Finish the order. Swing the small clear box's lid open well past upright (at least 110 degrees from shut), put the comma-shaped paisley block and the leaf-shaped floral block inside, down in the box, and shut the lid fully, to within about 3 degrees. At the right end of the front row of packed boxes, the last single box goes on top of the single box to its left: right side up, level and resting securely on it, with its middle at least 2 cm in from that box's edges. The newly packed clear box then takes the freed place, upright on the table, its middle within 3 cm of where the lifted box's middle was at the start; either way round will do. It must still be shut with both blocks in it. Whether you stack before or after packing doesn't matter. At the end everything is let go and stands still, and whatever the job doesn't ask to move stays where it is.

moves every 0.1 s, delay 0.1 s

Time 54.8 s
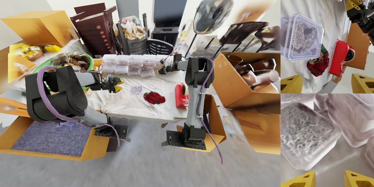C554 R535627409426548547553500585025 L460609348581543540537410521048

L497501502
L497501502
L497501502
L497501501
L498501501
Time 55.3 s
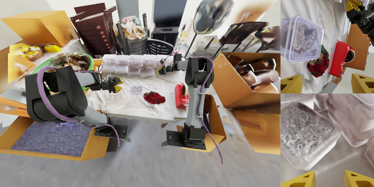C554 R535627409426548547553500585025 L460609348581542541537409520048

hold
hold
hold
hold
hold
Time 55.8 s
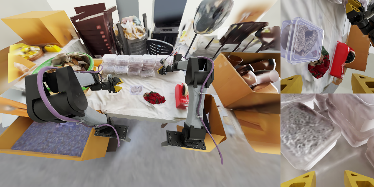C554 R535627409426548547553500585025 L459609349580543542538410520048

R497505500
R494509501500499500500
R493517501
R492524502500498500500
R487525501
R484523501500497500500
R481513500
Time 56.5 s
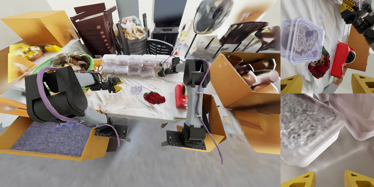C554 R533636409425548545552501585025 L459609349580543542538410520048

R481505498
R484499495
R488499490
R490498486
R490489487
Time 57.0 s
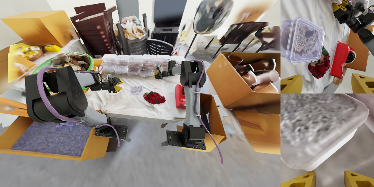C554 R527641407424548543550501587025 L459609349580543542538410520048

R488486486
R487486486
R494483490
R502479493499502501500
R507471497496501503517
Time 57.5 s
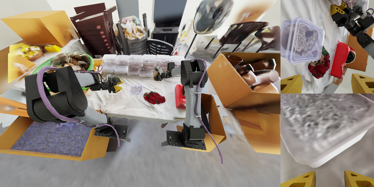C554 R525642403424548544550501587025 L459609349580543542538410520048

R510463497494500505517
R509454500492498507530
R509447502491497509521
R504444503490496510540
R498450499488496511531
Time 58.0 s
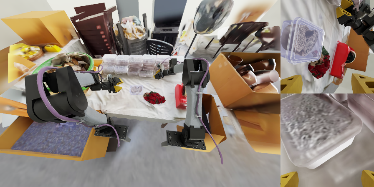C554 R528633405421547540549509586068 L459609349580543542538410520048

R493464494487495510517
R492479491485496509500
R494494489486497506500
R496503488488498505500
R497505489491499504500
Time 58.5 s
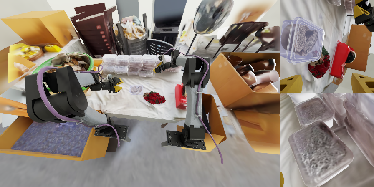C554 R527619407416543534545518587092 L459609349580543541538410520048

R497502492494499503500
R498500494495499503500
R498500494495499502500
R498500495496500502500
R499499498
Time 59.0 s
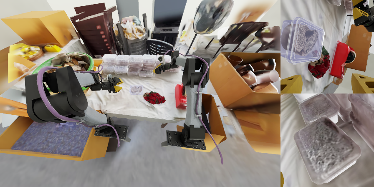C554 R526621405415544531544524586092 L459609349580543541538410520048

hold
hold
hold
hold
R497499500501503500500
R493499500501507500500
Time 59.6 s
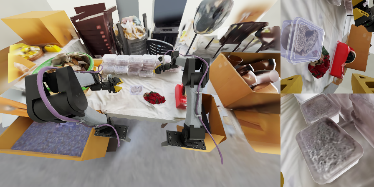C554 R526621405415543530544527586092 L459609349580543541538410520048

R491496500501515500500
R489482506505521498500
R488467515511525497500
R490459523514528497500
R495468527514525497500
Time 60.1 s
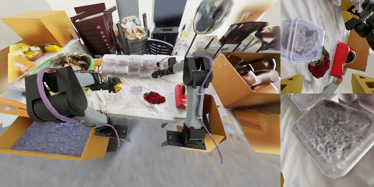C554 R521629399421547539557535574092 L459609349580543541538410520048

R500480527512521498500
R502491529510516498500
R502499527508511498500
R498505526507508498500
R493512526505505498500
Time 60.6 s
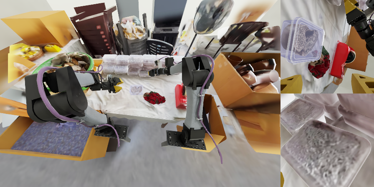C554 R518627404429545555570530565092 L459609349580543541538410520048

R489509526505504498500
R488502526506504498500
R488495524506504498500
R489491523506504498500
R490492519505504498500
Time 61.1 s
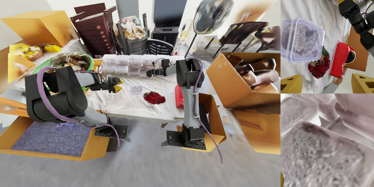C554 R513632410430545556570529565092 L459609349580543541538410520048

R491495516504504498500
R495497510503501498500
R498497507503499498500
R499498503503495499500
R500498500503493499500
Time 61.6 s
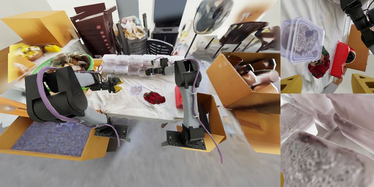C554 R511631413431544557571528565092 L459609349580543541538410520048

R499498498503490499500
R499498496503489499500
R498498495503488499500
R498498494503488499500
R494498495503490499500
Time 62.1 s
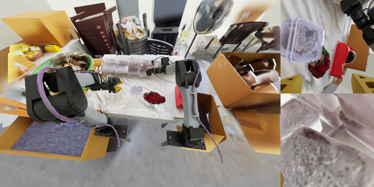C554 R512631412425544550564528571092 L459609349580543541538410520048

R491499495503492499500
R488499499503493499500
R485499502503494500500
R487499502502492500500
R490499500502491500500
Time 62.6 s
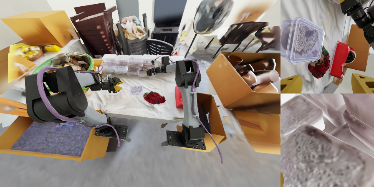C554 R512631412423544546560527575092 L459609349580543541538410520048

R491499496502489500500
R492499493502487500500
R494499491502487500500
R494500490502486500500
R495500488501486500500
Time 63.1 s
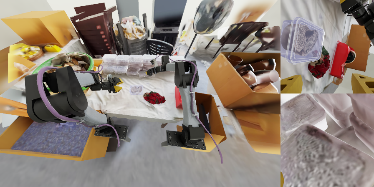C554 R511631412419544538553526581092 L459609349580543541538410520048

R495500488501486501500
R495500486501486501500
R495501485501486501500
R495501483500486501500
R494501482500485501500
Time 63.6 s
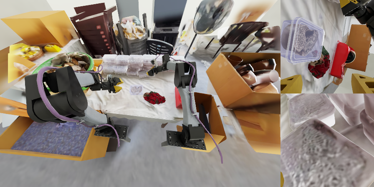C554 R512631410415544529542525587092 L459609349580543541538410520048

R494501479500485502500
R494501477499485502500
R494501475499486502500
R494501475499488502500
R493502479498491502500
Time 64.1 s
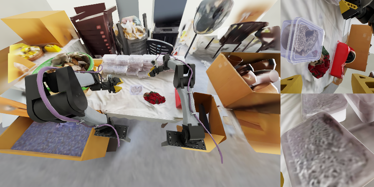C554 R513630406412545518531524592092 L459609349580543541538410520048

R493501481498492502500
R493501482498493502500
R493500482499494502500
R493499485499495502500
R493498484499496502500
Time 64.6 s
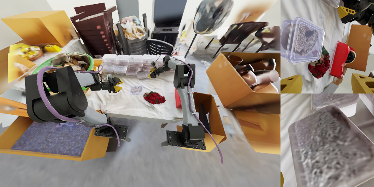C554 R513632402411545512526525593092 L459609349580543541538410520048

R493491487501496502500
R493487489502497502500
R493480494504497501500
R493477497505497501500
R493477498505498501500
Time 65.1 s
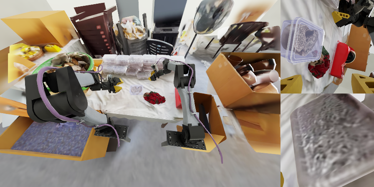C554 R513637398411544509524529592092 L459609349580543541538410520048

R493477498505498501500
R493477498505498501500
R493479499504498501500
R494483500504498501500
R495490499502498501500
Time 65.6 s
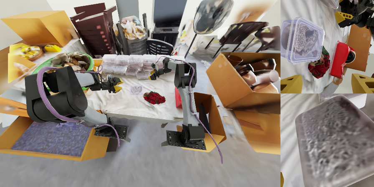C554 R513633398411544510524528593092 L459609349580543541538410520048

R496496499
R496497500
R497497501
R497497502
R497499501
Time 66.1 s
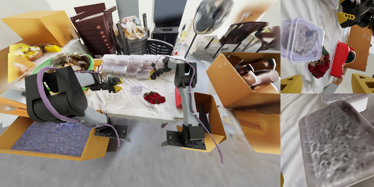C554 R512631397411544509523527593092 L459609349580543541538410520048

hold
R500503500
R500503500
R500503500
R500503500
R500503500
R500503500
R500503500
R500503500
R500503500
R500503500
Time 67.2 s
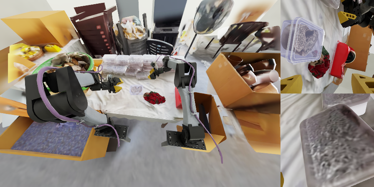C554 R511630398410543509522526594092 L459609349580543541538410520048

R500503500
R502503501500501500500 L500501504502501504500
R503503502500503500500 L500503508504501507500
R505503503499505500500 L498505518508502513506
R507503503498507500500 L496507526512503519506
R508496509499508499500 L492508532515503523506
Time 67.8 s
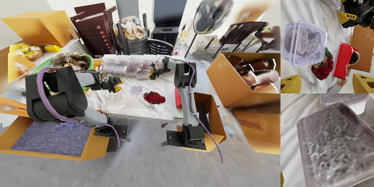C554 R511633398410542510522526594092 L459610350578546542543411517052

R509491514500509498500 L488509537516503525500
R505488519500509497500 L485511539517502526505
R501490521500509496500 L485511539517502526500
R497491521500509496500 L483511540518502526506
R493494521501509496500 L482510541518502527500
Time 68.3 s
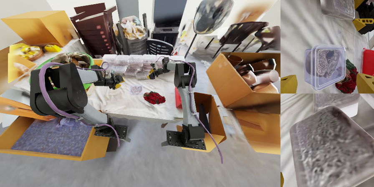C554 R510632401409540515527528592092 L457615360567558546566425501060

R489499517500507496500 L480510542519502527506
R486501513500505496500 L479509542519503527500
R483502509500501496500 L477509543520503527506
R482506505499499496500 L476508544520503527500
R487513501497498496500 L476507543520503526506
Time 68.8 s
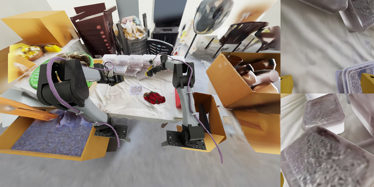C554 R504627406410539518529523593092 L451621371551567555584447486069

R498520497494498495500 L476507543520503526500
R514524496493501495500 L473506543520502526506
R524524495493503494500 L471505543519502525500
R528523493493504494500 L471504544519502525506
R528520492494504494500 L471503544519502524500
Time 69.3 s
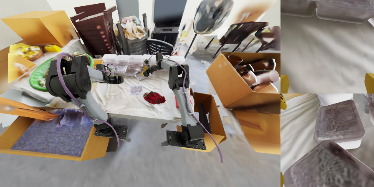C554 R497626404408537510519521596092 L443628381536569564593475475078

R529519489492505493500 L472503543519502523506
R529518488490506492500 L473502540518502522500
R527518491490507492500 L477498533515501517500
R525517493490507492500 L478495531514500515500
R524517494490507492500 L480493529513499513500
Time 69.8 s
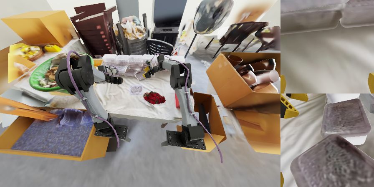C554 R499626401407536508516518597092 L436634391525566571595499468084

R524517494490507492500 L481495527512499512500
R524517494489508492500 L483496524510499510500
R523517494489508492500 L484496521509499509500
R522517496489508492500 L485495521509498508506
R522517498490508492500 L486495520509498507506
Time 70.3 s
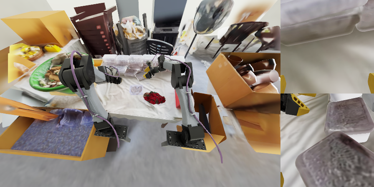C554 R500626399407535508515518597092 L432635396520562576593511466085

R521517498490508492500 L487496520508498507500
R521517498490508492500 L487496519508498507500
R521517498489508492500 L489495517507498505500
R519517499490507492500 L490494514506498504500
R516517500492506492500 L491493513505498503500
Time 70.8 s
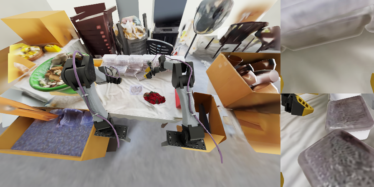C554 R502626398407536509517520597092 L430636398517560578593517466089

R511516500493505493500 L492493512505498503500
R507515500495504494500 L492494512505498502500
R505515500496503494500 L493495511504497502500
R504515500496503495500 L494496509504498502500
R504515500496503495500 L496497506503498501500
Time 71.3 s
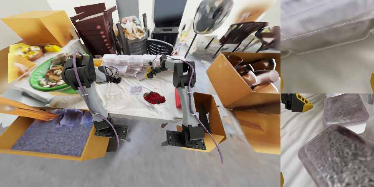C554 R504626398408538510519523595092 L429635401516559579592520467089

R504515500496503495500 L498498503
R504514500496503495500 L499499502
R504514500496503496500
R504515500496503496500
R503515500496502496500
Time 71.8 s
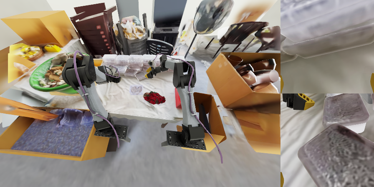C554 R504626398408538510520523595092 L428634402514557581592522469089

R503514500496502496500 L501502499
R503514500496502496500
R503514500496502496500
R503514500496502496500
R503514500496502496500
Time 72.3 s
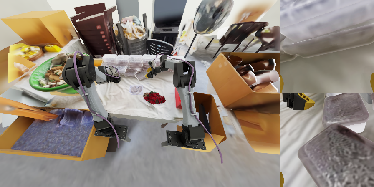C554 R504626398408538510520523595092 L428634402514557581593521469089

R505514498496502496500
R507514496496502496500
R511514492496502496500
R515514488496502496500
R516514486496502497500
R515513485497501497500
R514513485497500497500
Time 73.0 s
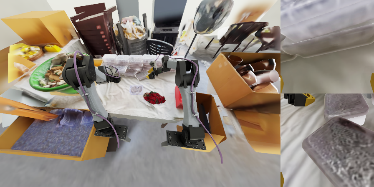C554 R509627395409540511522524595092 L428634402514557581593521469089

R512513485498500498500
R510511484 L499501501
R507498487504497500500 L498501504
R506480497512496502500 L497501507
R508478497513496503500 L496500511
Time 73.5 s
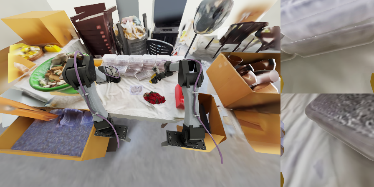C554 R515636387412546508526535590092 L428635402514557581593521469089

R506474499513497503500 L498499513
R503470502513497503500 L500499512
R499464506514496503500 L501501511
R496459509515496504500 L502501511498501500500
R494454511515496504500 L502502509
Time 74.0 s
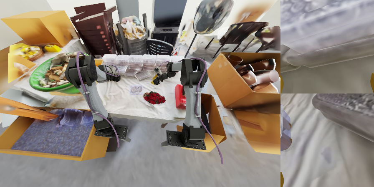C554 R519635383412547507527537589092 L427634407514556582593522469089

R493451514516496504500 L502502507
R491451521517496504500 L504502505
R489454527517496504500 L504502504
R487460532517497504500 L505501504
R488470531514497504500 L505501504
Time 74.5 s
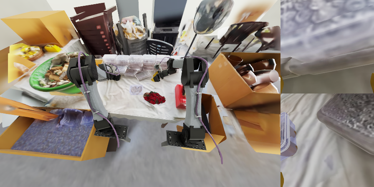C554 R519626386412547508527534590092 L427634410514556582593522469089

R488483524510497504500 L504501503
R487494520508497504500 L504501502
R487498516506497504500 L504502501
R487496517508497504500 L504501502
R488492519509496504500 L503501502
